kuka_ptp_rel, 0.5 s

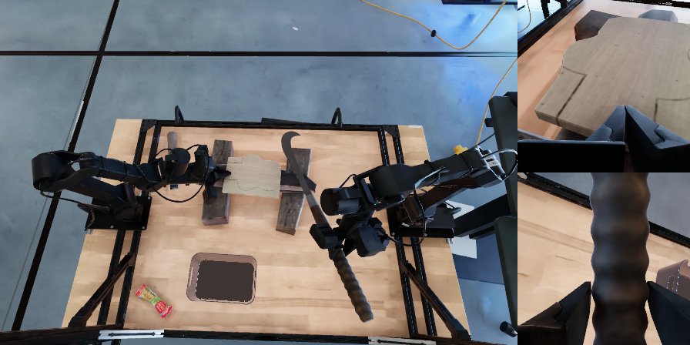R joints 16 84 80 -63 -29 -87, -163 -167 252, -56 21 -80, -19 91 37, 35. L joints 24 73 14 34 7 3, 111 138 119, 24 -88 -42, -96 -26 0, 0. Camera -302 25 1027, 42 1 -91, 2 -100 0

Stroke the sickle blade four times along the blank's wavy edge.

R: PTP_REL {A1 -0.47, A2 -2.19, A3 -3.16, A4 5.90, A5 1.32, A6 0.52}
R: GRIP(0.0)
L: PTP_REL {A1 -0.20, A2 -8.26, A3 4.24, A4 -13.21, A5 0.14, A6 -1.10}
